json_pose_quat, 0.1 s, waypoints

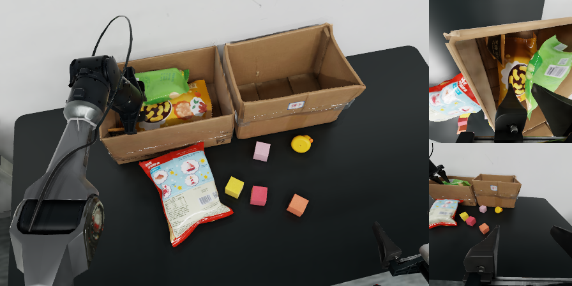R 172 -290 195, 93 4 -38, 6 -100 5, 100. L 536 171 137, 26 -19 -95, 95 -9 28, 39. Camera 90 75 800, 44 -8 -89, -17 -99 0
{"right": {"position": [0.172, -0.290, 0.195], "rotation": [0.005, 0.829, 0.039, 0.558], "gripper": 0.100}, "left": {"position": [0.536, 0.171, 0.137], "rotation": [0.161, 0.738, 0.655, 0.035], "gripper": 0.039}}

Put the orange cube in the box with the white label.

{"left": {"rotation": [0.162, 0.737, 0.655, 0.034], "gripper": 0.041}}
